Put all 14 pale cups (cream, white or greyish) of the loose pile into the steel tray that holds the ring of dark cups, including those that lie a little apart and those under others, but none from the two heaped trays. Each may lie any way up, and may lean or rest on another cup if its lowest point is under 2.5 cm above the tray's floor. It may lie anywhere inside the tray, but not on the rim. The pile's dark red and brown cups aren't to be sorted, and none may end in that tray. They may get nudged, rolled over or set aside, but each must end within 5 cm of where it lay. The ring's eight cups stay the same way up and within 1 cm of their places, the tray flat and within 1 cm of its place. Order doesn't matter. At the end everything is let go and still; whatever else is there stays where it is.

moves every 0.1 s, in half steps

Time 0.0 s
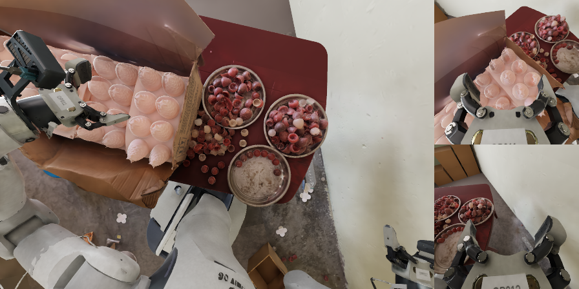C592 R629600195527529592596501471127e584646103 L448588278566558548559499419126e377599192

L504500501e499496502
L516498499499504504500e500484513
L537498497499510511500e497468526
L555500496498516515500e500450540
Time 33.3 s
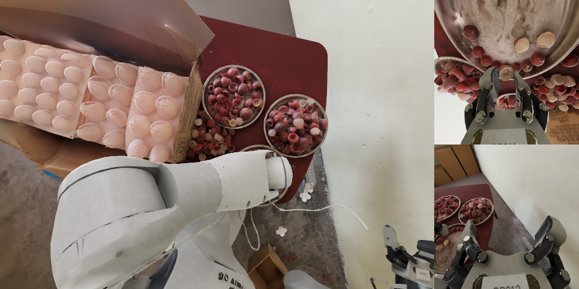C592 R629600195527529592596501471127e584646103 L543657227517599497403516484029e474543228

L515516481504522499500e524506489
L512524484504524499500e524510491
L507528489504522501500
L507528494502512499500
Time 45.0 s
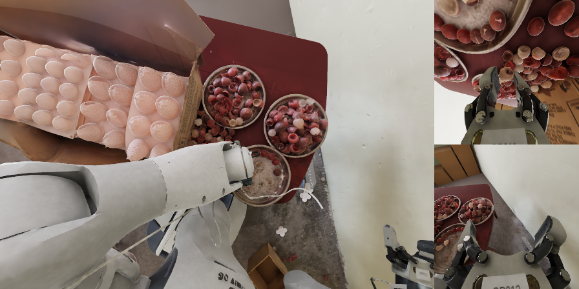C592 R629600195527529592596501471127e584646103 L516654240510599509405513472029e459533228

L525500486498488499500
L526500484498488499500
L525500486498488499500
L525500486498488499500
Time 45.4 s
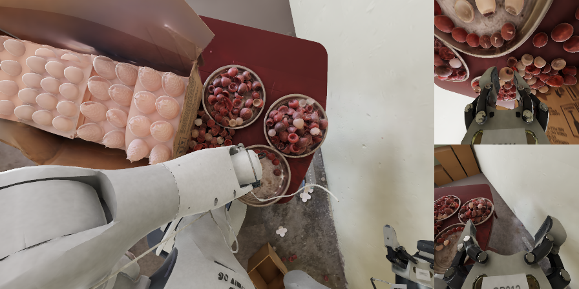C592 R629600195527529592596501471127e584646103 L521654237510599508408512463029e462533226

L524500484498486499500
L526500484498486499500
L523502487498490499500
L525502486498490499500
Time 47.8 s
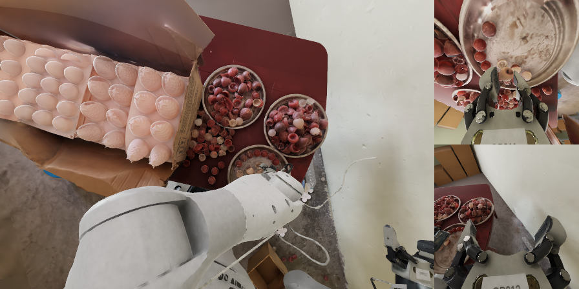C592 R629600195527529592596501471127e584646103 L547656216512599500445507417029e482539220

L524504484498486499500
L526506482498486499500
L522506483498488499500
L522506483498488499500
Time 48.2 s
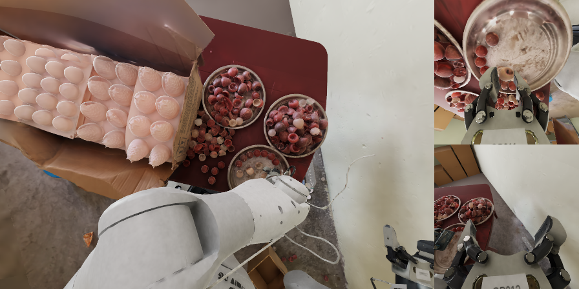C592 R629600195527529592596501471127e584646103 L552656212513599499453505412029e485541219

L524506482498488499500
L526506482498486499500
L522506483498488499500
L522508483498488499500
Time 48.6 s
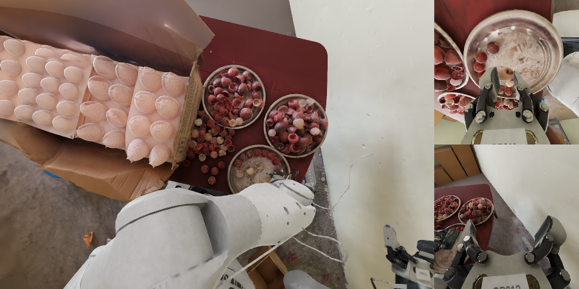C592 R629600195527529592596501471127e584646103 L556657209514599498462504408029e488544218

L522510483496486499500e509526508
L524510482496486499500e509528510
L524508482495486497500
L522510483498488499500
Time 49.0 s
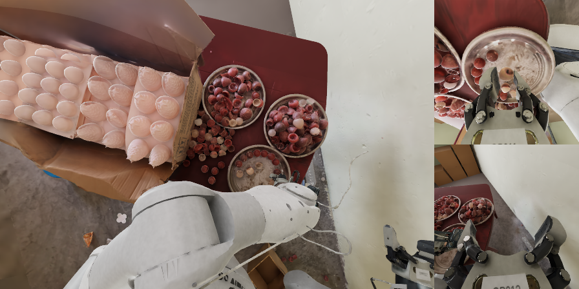C592 R629600195527529592596501471127e584646103 L561659206515599497471501404029e490548219

L520514483498486499500
L522516483498486499500
L521514485496488499500
L517518487498494499500
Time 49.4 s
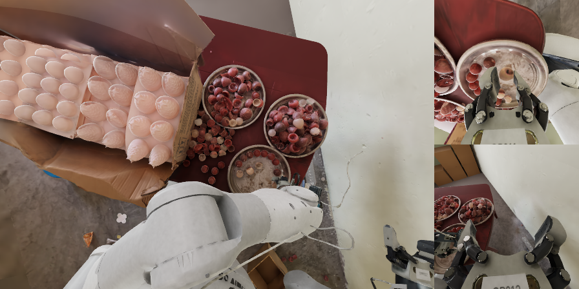C592 R629600195527529592596501471127e584646103 L565661202516599496480499402029e493552218

L514524490
L512526490
L511524495
L508524498
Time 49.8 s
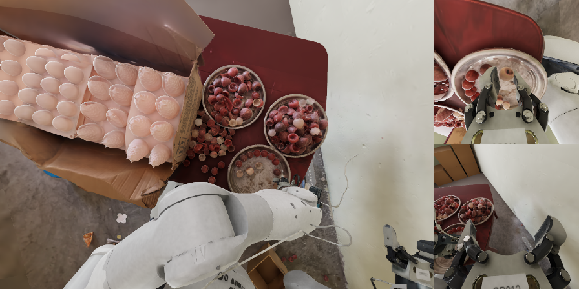C592 R629600195527529592596501471127e584646103 L567665200516599496480499402029e495555217

L504524499
L501518502
L501510502502500501514
L501504504502500501507
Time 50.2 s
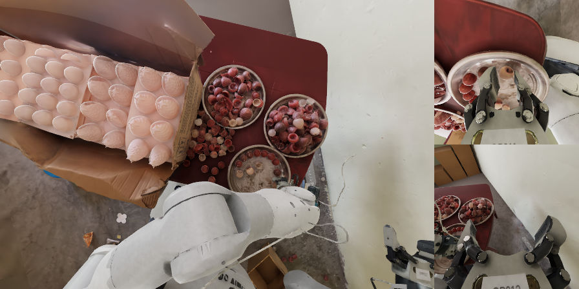C592 R629600195527529592596501471127e584646103 L567668200516599496480499402035e496557216

Le497508505
hold
hold
hold
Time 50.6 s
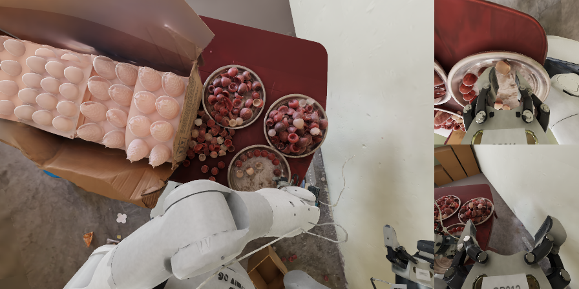C592 R629600195527529592596501471127e584646103 L567668200516599496480500402037e496558217

hold
L498490501
L498478501
L498468501
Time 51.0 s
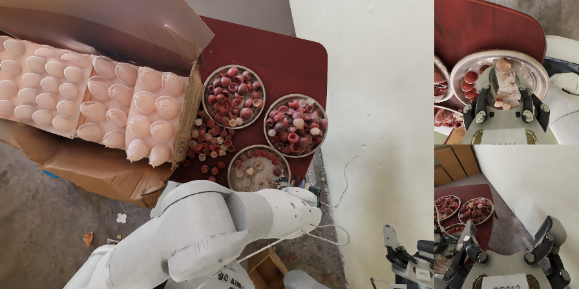C592 R629600195527529592596501471127e584646103 L567666200516599497480500402037e496556217

L498468501
L496468501
L496470501
L498482499
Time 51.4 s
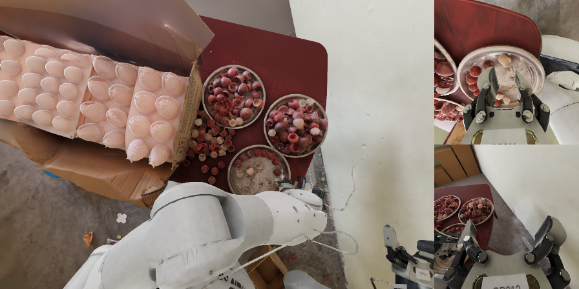C592 R629600195527529592596501471127e584646103 L566661201516599497480500402037e494553217

L499494498
hold
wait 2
L496500501e497500503
L486502508502510501500e492496507
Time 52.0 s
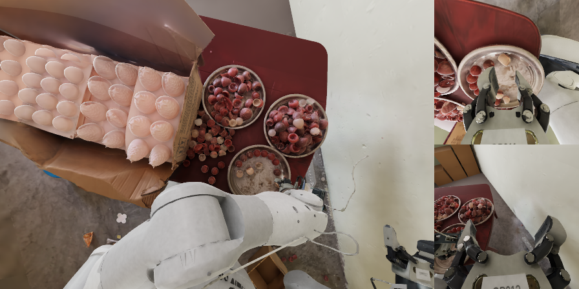C592 R629600195527529592596501471127e584646103 L566660201516599497479500402037e493552218

L470504519507520504500e486492510
L452506529512528507500e481486512
L438506537515536508500e476482516
L425508542516542512500e470480517
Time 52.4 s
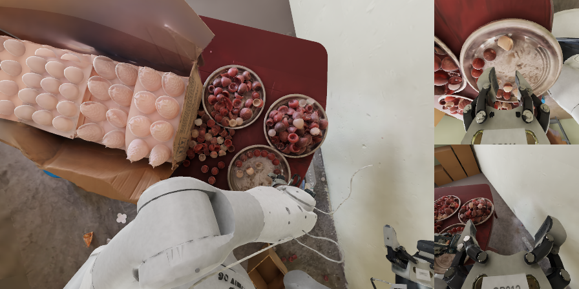C592 R629600195527529592596501471127e584646103 L556661207511599503457507410037e489549220

L415506544517546514500e466478519
L405504545518548518500e464476519
L401502547517550520500e462476518
L397500546517552522500e460478518
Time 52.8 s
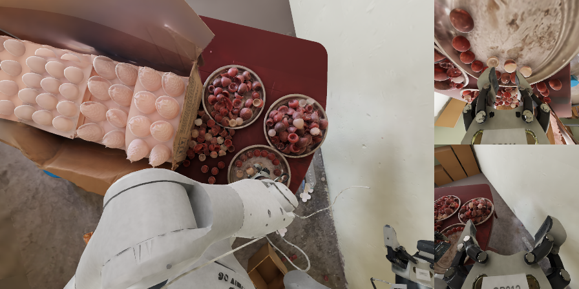C592 R629600195527529592596501471127e584646103 L538662217502599513426510433037e482545224

L399496545517552522500e457478517
L402494542515550523500e458478515
L410492540515546521500e460480512
L420490533512542519500e464484511
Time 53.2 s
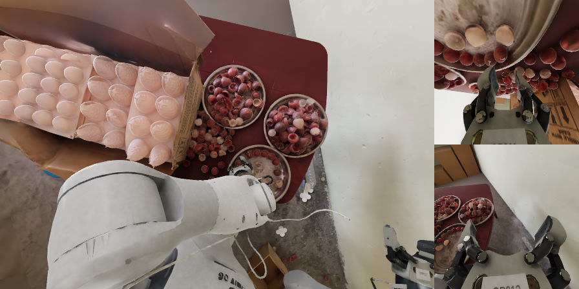C592 R629600195527529592596501471127e584646103 L521660225495597524408505461037e474541227

L431488527512536517500e467486510
L446490523510528514500e473490506
L461492516507520510500e480492504
L476494509504512507500e488496502
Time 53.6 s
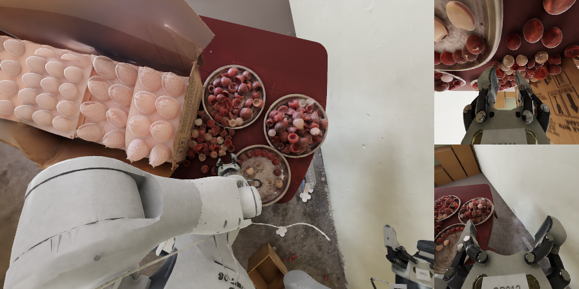C592 R629600195527529592596501471127e584646103 L510658230491594533402496483037e469539228

L489498503501506504500e494498502
hold
hold
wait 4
L499510504500500500493
